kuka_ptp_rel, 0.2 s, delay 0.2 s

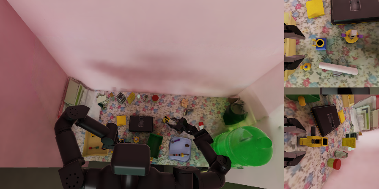R joints -13 -56 51 -74 -37 -15 36, 416 -259 76, 43 75 -51, 87 -49 1, 44. L joints -92 31 -136 -133 89 54 38, 221 153 105, 17 -1 -99, -98 5 -17, 40. Camera 65 -43 1399, 40 2 -92, 6 -100 1

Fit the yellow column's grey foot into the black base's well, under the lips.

R: GRIP(43.8)
L: PTP_REL {A1 1.91, A2 -6.53, A3 -0.39, A4 1.66, A5 3.88, A6 3.80, A7 2.28}
L: GRIP(38.7)
